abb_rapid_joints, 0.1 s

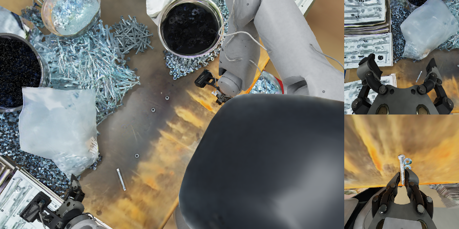R joints 22 -58 -94 -119 70 11 -17, 175 -328 16, 0 0 -100, -15 -99 0, 11. L joints 88 -84 -94 -126 78 -7 -64, 462 255 256, 81 -9 -58, -12 -99 -1, 121. Camera 202 30 1071, 11 -18 -98, -86 -51 0
T_ROB_R: MoveAbsJ [21.6,-58.2,-93.6,-119.3,70.3,10.9,-16.6], vmax, fine, tool0;
T_ROB_R: g_MoveTo 10.7;
T_ROB_L: MoveAbsJ [88.2,-84.3,-94.2,-126.0,78.4,-6.5,-64.0], vmax, fine, tool0;
T_ROB_L: g_MoveTo 120.6;

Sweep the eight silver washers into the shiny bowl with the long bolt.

T_ROB_R: MoveAbsJ [23.4,-55.3,-98.9,-117.5,67.6,7.4,-15.7], vmax, fine, tool0;
T_ROB_R: g_MoveTo 5.1;
